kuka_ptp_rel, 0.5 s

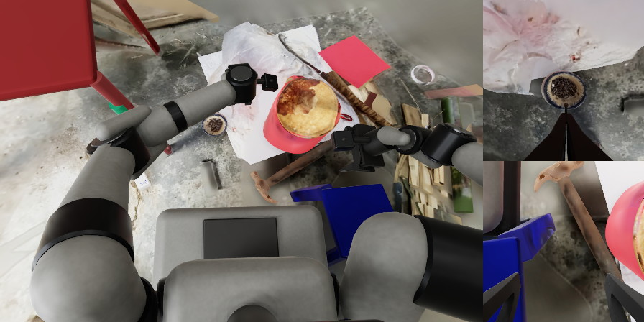R joints -47 99 -65 -125 14 0 -52, 299 -269 282, 0 39 -92, 100 4 1, 66. L joints -48 10 -61 -83 -28 62 -70, 511 -1 217, 11 -1 -99, -99 -8 -11, 1. Camera 70 17 937, 32 -3 -95, -2 -100 3

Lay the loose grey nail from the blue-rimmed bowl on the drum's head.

R: PTP_REL {A1 0.10, A2 -0.05, A3 0.19, A4 0.03, A5 0.04, A6 -0.05, A7 0.08}
R: GRIP(65.3)
L: PTP_REL {A1 2.71, A2 -16.54, A3 0.64, A4 7.05, A5 -1.75, A6 8.89, A7 4.91}
L: GRIP(0.0)
